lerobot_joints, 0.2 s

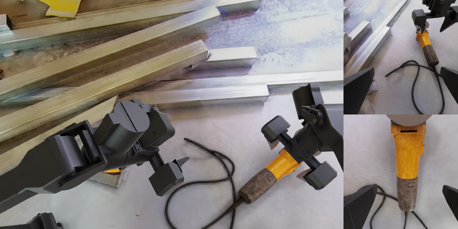R joints -43 85 70 -77 0 56, 240 -276 133, -3 0 -100, -74 -67 2, 86. L joints 1 70 75 -43 1 0, 203 16 292, 43 -65 -63, -83 -56 1, 86. Camera -12 10 865, 43 2 -90, 10 -99 2
{"right_j1.pos": -43.1, "right_j2.pos": 85.1, "right_j3.pos": 70.4, "right_j4.pos": -76.9, "right_j5.pos": -0.3, "right_j6.pos": 55.8, "right_grip.pos": 100, "left_j1.pos": 1.1, "left_j2.pos": 70.1, "left_j3.pos": 74.8, "left_j4.pos": -43.3, "left_j5.pos": 0.9, "left_j6.pos": 0.2, "left_grip.pos": 100}

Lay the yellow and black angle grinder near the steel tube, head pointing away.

{"right_j1.pos": -45.2, "right_j2.pos": 85.6, "right_j3.pos": 63.7, "right_j4.pos": -69.6, "right_j5.pos": -0.1, "right_j6.pos": 53.4, "right_grip.pos": 100, "left_j1.pos": 1.1, "left_j2.pos": 70.1, "left_j3.pos": 74.8, "left_j4.pos": -43.3, "left_j5.pos": 0.9, "left_j6.pos": 0.2, "left_grip.pos": 100}
